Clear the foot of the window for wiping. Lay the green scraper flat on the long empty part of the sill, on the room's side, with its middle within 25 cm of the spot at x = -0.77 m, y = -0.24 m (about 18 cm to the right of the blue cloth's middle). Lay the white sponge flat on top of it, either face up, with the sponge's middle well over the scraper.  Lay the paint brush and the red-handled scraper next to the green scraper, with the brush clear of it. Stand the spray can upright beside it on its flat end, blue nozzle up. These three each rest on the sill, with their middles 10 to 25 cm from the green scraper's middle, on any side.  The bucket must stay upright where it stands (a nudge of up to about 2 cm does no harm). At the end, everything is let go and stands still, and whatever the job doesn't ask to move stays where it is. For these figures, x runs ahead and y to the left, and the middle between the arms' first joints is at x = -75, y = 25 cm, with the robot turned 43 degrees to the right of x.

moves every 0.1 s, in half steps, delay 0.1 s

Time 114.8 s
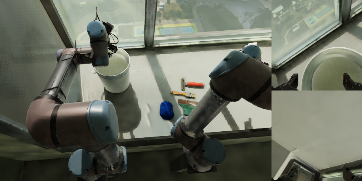C561 R684713413560572534431525568087 L446688430492585551582535455088

L382472428501522546500
L399478434501518539500
L417482445498516533500
L435486455498512526500
L454492468498508518500
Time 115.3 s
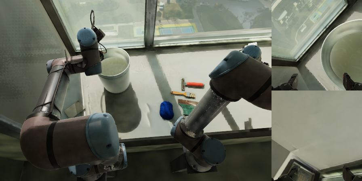C561 R684713413560572534431525568087 L431685420480582553569551448088

L470496478499504512500
L484498488499502506500
L491500494
L496500499
hold
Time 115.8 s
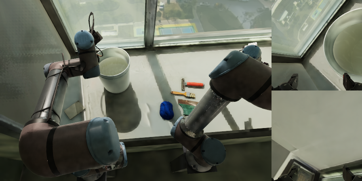C561 R684713413560572534431525568087 L426683417476581554564555446088

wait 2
L498504501
L493512504499504504500
L484524506496508507500
L471540509495512511500
L459558509492518517500
L446574510489522520500
L434590509486528525500
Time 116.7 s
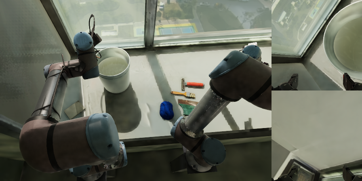C561 R684713413560572534431525568087 L422689418475581553558556441088

L424606506483532529500
L415618504482536533500
L408630498479540536500
L402638489476544539500
L398646479474548541500
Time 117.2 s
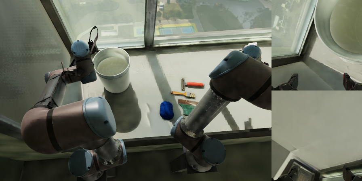C561 R684713413560572534431525568087 L411703419471582550539558428088

L394652470471550542500
L394654460469552542500
L395656450467552541500
L400654439465554541500
L404652429463554541500
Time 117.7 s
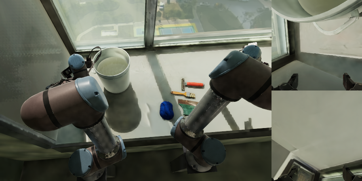C561 R684713413560572534431525568087 L394728414465582546503549413088

L410648421462556540500
L416642414462556538500
L424634407460554538500
L433626403460554536500
L442616401463552534500
